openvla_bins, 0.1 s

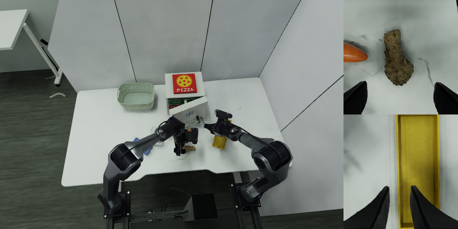R 245 86 1046, 15 14 98, 94 30 -19, 22. L 56 155 1002, 18 50 85, -15 87 -48, 74. Camera 1038, -2 -48 -88

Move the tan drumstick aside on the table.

128 128 128 128 128 128 55 128 129 130 128 128 127 184
